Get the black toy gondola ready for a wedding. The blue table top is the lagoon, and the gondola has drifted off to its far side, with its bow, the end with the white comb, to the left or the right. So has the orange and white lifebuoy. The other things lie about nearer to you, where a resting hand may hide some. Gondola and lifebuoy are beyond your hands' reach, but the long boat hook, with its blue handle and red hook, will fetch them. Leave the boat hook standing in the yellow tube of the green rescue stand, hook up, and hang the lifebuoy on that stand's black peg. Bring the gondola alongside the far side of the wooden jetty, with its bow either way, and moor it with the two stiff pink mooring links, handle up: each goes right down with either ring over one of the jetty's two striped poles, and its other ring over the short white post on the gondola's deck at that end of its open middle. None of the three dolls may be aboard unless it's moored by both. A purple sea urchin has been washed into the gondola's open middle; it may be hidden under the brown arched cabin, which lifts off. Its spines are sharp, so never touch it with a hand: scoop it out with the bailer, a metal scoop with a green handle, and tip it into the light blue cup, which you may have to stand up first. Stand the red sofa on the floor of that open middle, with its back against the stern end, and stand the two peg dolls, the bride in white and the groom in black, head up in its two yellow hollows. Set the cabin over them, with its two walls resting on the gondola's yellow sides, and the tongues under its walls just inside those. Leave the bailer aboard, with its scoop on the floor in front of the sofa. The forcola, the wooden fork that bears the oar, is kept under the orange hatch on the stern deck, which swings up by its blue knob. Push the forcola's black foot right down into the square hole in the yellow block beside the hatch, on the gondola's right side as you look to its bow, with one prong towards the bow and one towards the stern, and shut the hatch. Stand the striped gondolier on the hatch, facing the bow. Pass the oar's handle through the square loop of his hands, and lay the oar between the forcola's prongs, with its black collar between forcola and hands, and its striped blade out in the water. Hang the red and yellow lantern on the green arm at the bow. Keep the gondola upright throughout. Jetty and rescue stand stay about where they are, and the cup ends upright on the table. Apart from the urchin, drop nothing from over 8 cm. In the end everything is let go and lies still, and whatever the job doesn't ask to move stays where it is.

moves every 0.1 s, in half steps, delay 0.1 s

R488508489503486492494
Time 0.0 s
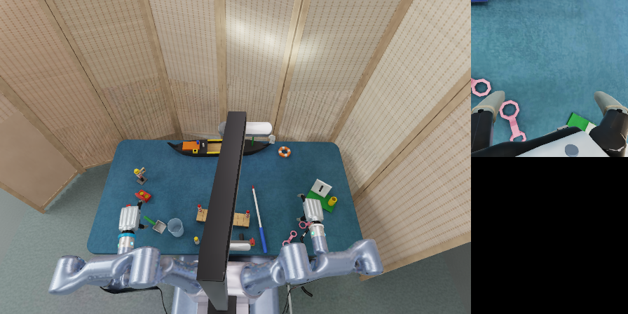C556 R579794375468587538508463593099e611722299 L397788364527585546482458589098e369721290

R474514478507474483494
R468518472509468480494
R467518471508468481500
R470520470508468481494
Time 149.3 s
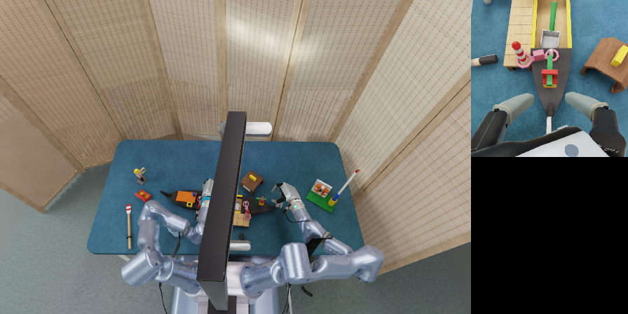C556 R548787387435576505510502599035e610726295 L469804397471594520536491593024e419743348

L464498507502494518500
L458498508503494521500
L458498508503494521500
L478498504501496513500
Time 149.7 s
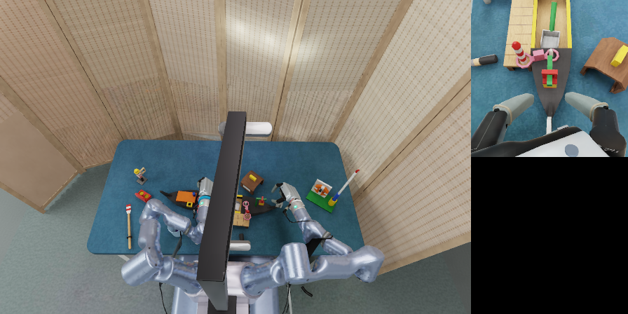C556 R548787387435576505510502599035e610726295 L460803399457588520533495594024e420742349

L482498505501496510505
L481500504501498510505
L478500504501496510500
L481498504501496510500
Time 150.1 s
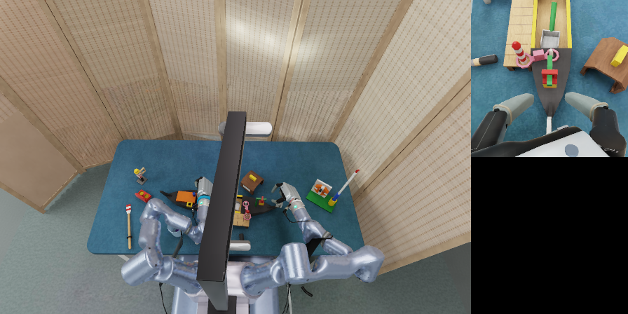C556 R548787387435576505510502599035e610726295 L456803400450584520531497595025e421742350

L485498504502498508500
L489500502500498507500
L486500503500498507500
L486498503500498507500
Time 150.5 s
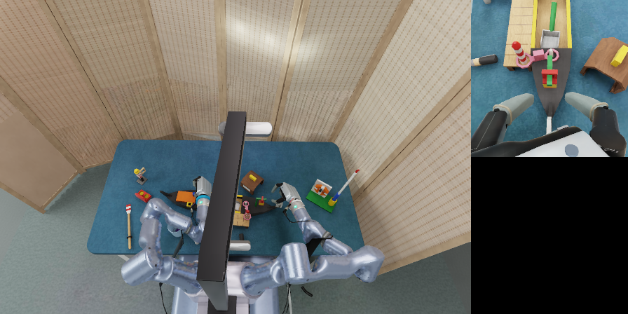C556 R548787387435576505510502599035e610726295 L453803400445581519530498595025e422741350

L491498503501498506500
L496498502
hold
hold
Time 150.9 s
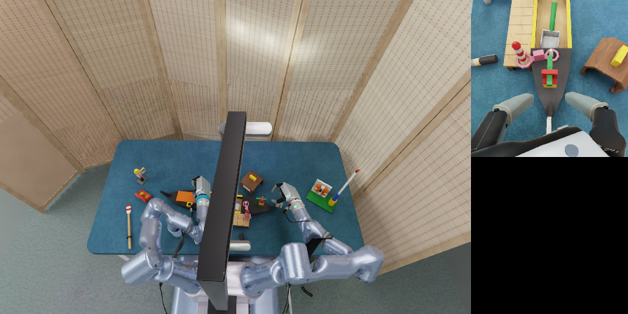C556 R548787387435576505510502599035e610726295 L451803401442579519529498596025e422742350

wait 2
L492520502
L487536501
L487538501
L492528502
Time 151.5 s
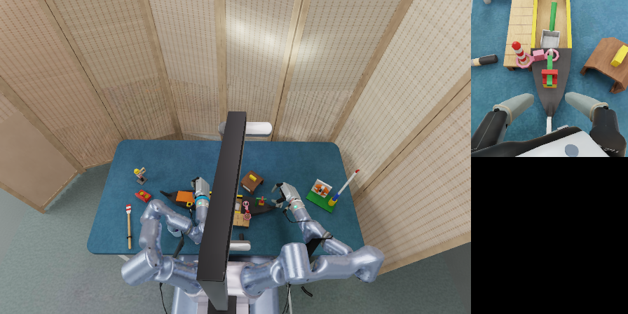C556 R548787387435576505510502599035e610726295 L450807401442579519529498596025e422743349

L493522503
L494520501
L497516501
L497512501
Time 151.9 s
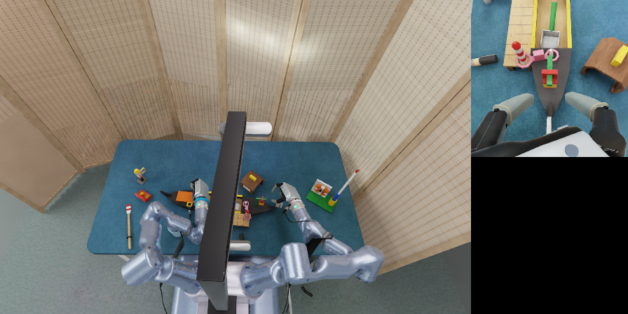C556 R548787387435576505510502599035e610726295 L448811401442579519529498596026e421745348

L497512501
L497512501
L496514499
L497510501
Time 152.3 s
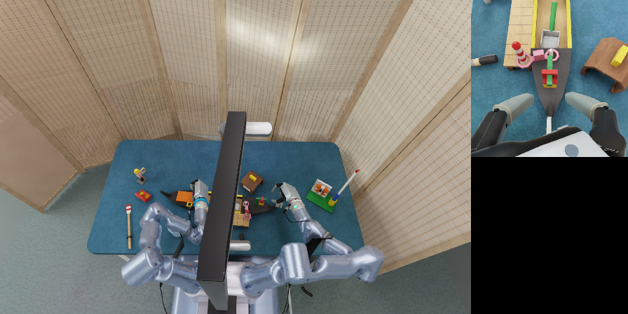C556 R548787387435576505510502599035e610726295 L448814401442579519529498596026e421746347

L497506501
hold
hold
hold
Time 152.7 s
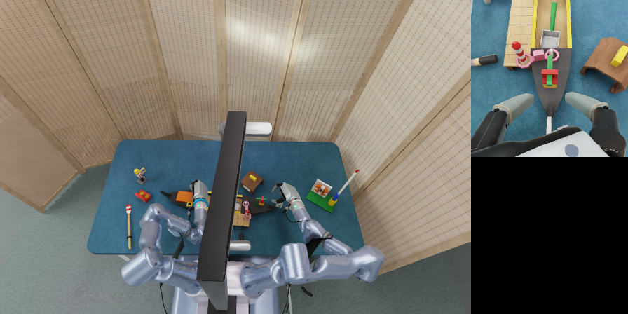C556 R548787387435576505510502599035e610726295 L447815401442579519529499596026e421746347

hold
L500500500500500500472
L500500500500500500472
L500500500500500500490
L500500500500500500490
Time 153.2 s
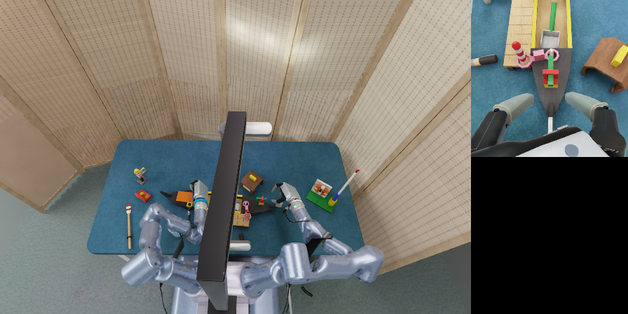C556 R548787387435576505510502599035e610726295 L447815401442579519529499596014e421746347

L500500500500500500490
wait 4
L497488501498500484490
L494476501497500469490
L489472502496500463490
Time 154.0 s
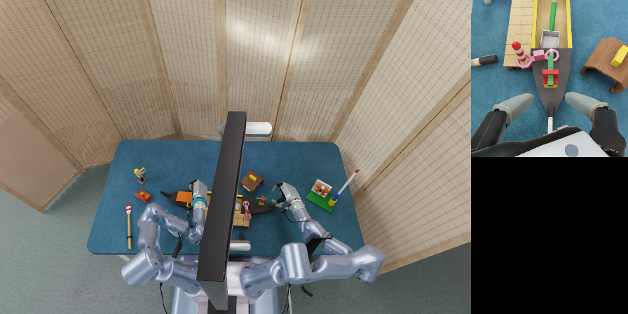C556 R548787387435576505510502599035e610726295 L447813401448583518529497596015e417745347

L489472502496502463490
L486472503495502465490
L484474502495500465490
L482474502495500465490
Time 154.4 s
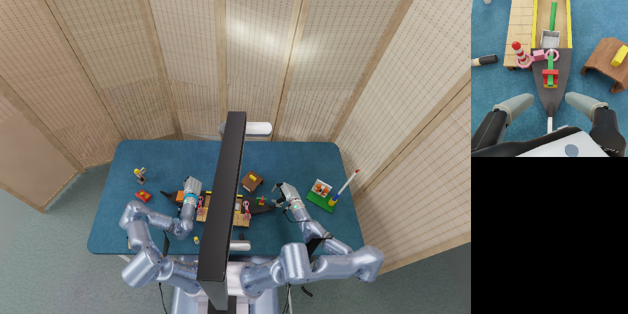C556 R548787387435576505510502599035e610726295 L445808402471595516528492596015e402737344

L482474502495500465490
L479476503495502465490
L477478502496502466490
L476480500496500466490
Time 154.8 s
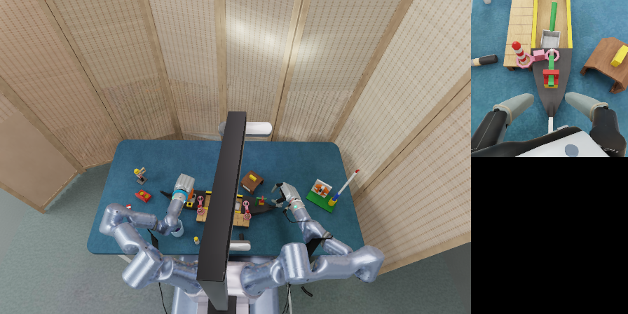C556 R548787387435576505510502599035e610726295 L441803402497599512525489596015e388728337

L476480500496500466490
L474482502496502466490
L473484504496502466490
L471486504496502466490
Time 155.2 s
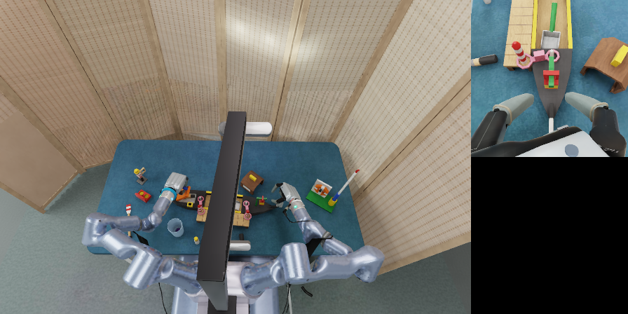C556 R548787387435576505510502599035e610726295 L437799403523597509521486597015e378724326

L469486503495502468490
L467490502497502469490
L469492503498502470490
L468498500498502470490
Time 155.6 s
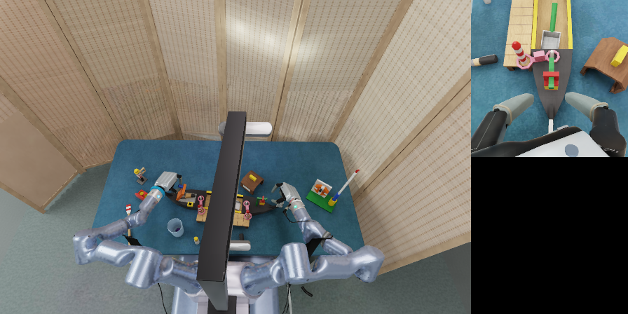C556 R548787387435576505510502599035e610726295 L432796404549587506517484597015e373727313

L467498502497502472490
L465498505500504471490
L467498507502506472490
L472500505503504478490
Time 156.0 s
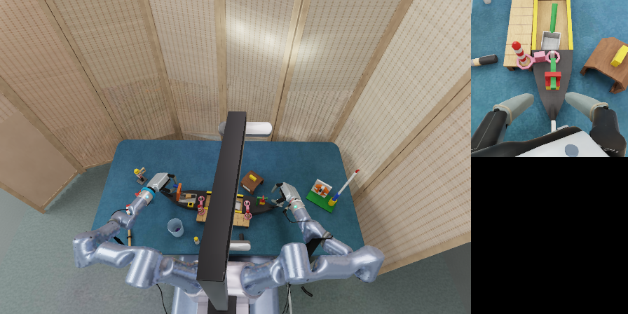C556 R548787387435576505510502599035e610726295 L426796404570571503511484598015e373728312

L478500504501502477490
L482500505501502477490
L487500506501502481490
L491500503501502484490
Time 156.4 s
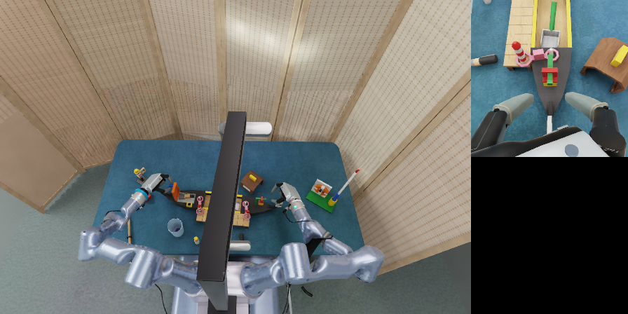C556 R548787387435576505510502599035e610726295 L421797404581558502509483598015e376730317

L493500503501502491490
L493500503501502491490
L491500503500500486490
L491502503499500483490
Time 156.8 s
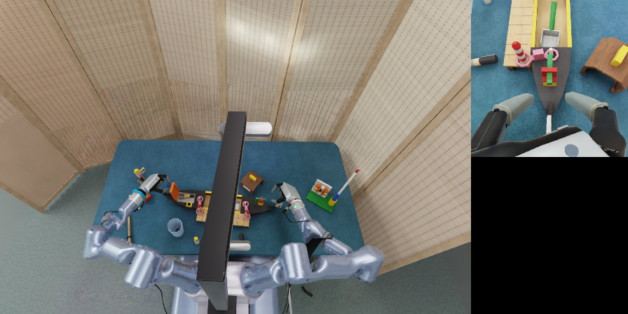C556 R548787387435576505510502599035e610726295 L418797405586550502508483598015e378734320

L496500502499502490490
L503498502
L504496501
L504496501
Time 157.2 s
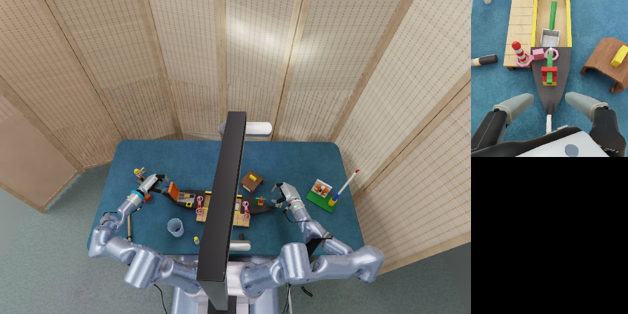C556 R548787387435576505510502599035e610726295 L417798405589545501507484598015e381738321

L504496501
L504496501
L504496501
L503498499
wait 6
L502498501500500500522
L502498501500500500522
L502498501500500500515
L494502501502498501505
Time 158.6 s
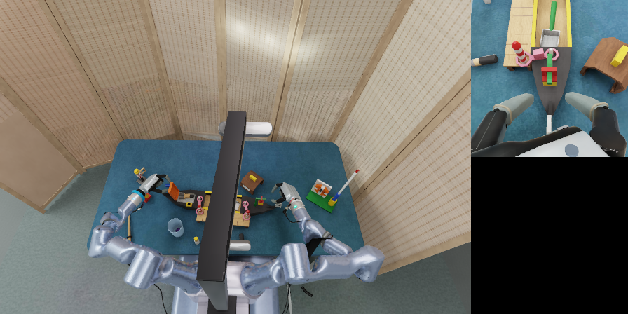C556 R548787387435576505510502599035e610726295 L418797405589545500508483598026e381738321

L494502501
L493504503
L491504503
L484492502
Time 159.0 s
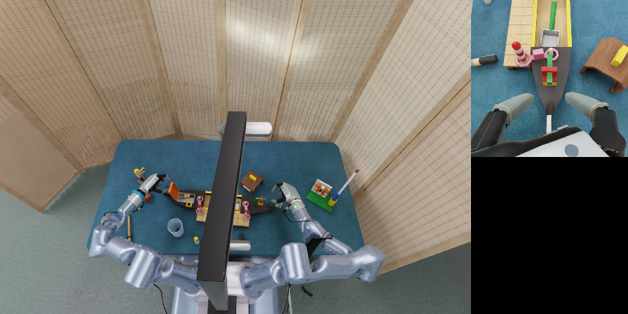C556 R548787387435576505510502599035e610726295 L418797405589545501508482598027e381738321

L480480501
L468466500
L463460502
L467466502497496508500
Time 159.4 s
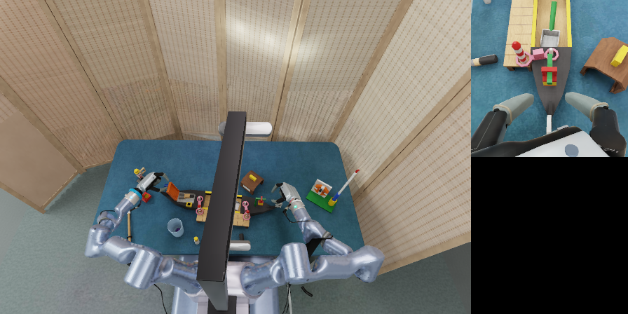C556 R548787387435576505510502599035e610726295 L415791405590544501508482598027e378733320

L478476500497496515500
L488488499497494522500
L493494500498492525500
L498498499494492523500
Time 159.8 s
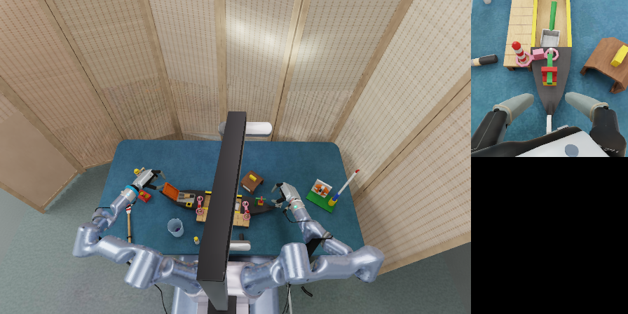C556 R548787387435576505510502599035e610726295 L414787405584555502509483598027e374723318

L500500500496494521500
L503502499496494524500
L507502497495492526500
L511500495494492527500
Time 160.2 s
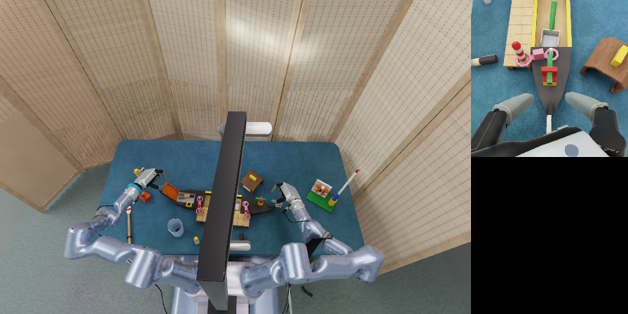C556 R548787387435576505510502599035e610726295 L416786405573569504509485599027e372716315

L512502493494492527500
L512502496495490526500
L512502493494492516500
L521502490492492516500
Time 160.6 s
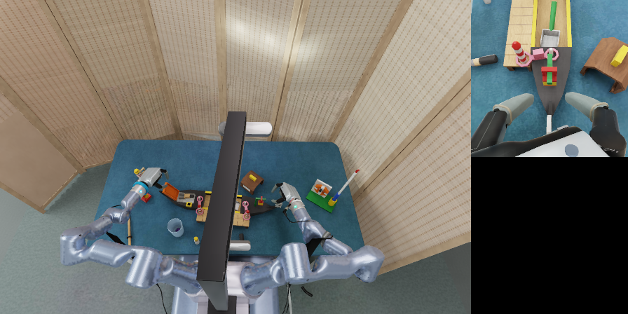C556 R548787387435576505510502599035e610726295 L418786405556583506508487599027e371712311

L521506490492492530500
L526502493492490533500
L522506493494490534496
L521510495496492531500
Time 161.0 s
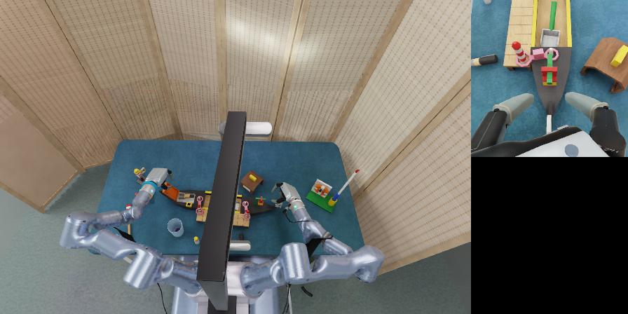C556 R548787387435576505510502599035e610726295 L422787403535593506506492600027e375704322

L521520495495494528500
L522526493495494528500
L521532490495494526500
L520536492495496526500
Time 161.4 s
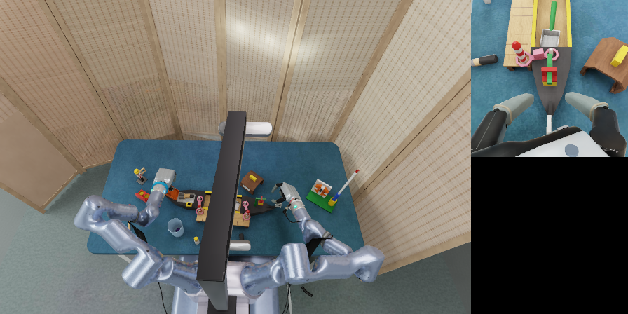C556 R548787387435576505510502599035e610726295 L426790403514599505502494600027e384704335

L517544492496496524500
L515544496497496519500
L509534494497498512500
L505526496498498511500
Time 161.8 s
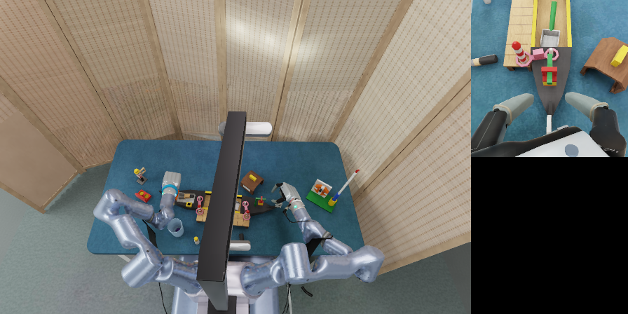C556 R548787387435576505510502599035e610726295 L429797402498600504501496600027e393712345

L502526497498498511500
L505526496497500508500
L502522497497500505500
L502518497497500505500
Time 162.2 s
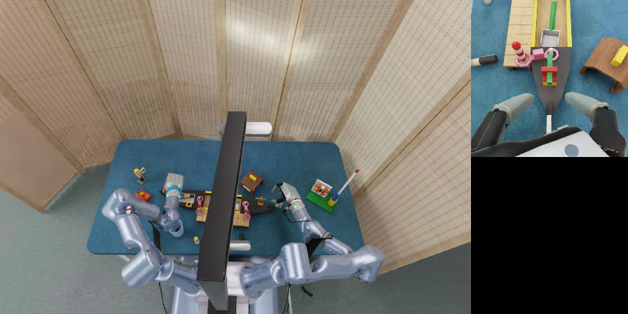C556 R548787387435576505510502599035e610726295 L430802402492600503500496600027e397716348

L502518497498500506500
L502518497498500506500
L501518496498498506500
L499512497
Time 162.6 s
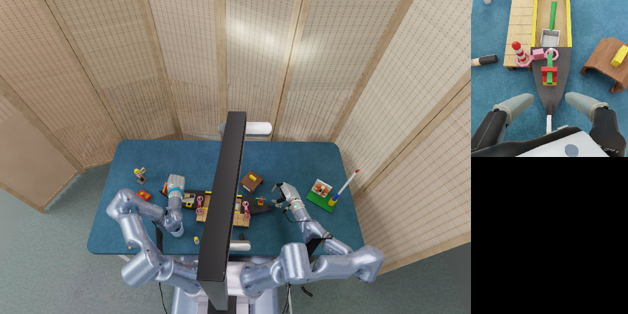C556 R548787387435576505510502599035e610726295 L430804402489599503499497600027e400719349

L499508497
L498504499
L499504497
L499504497
L499504497
L499504497
L499504497
L499504497
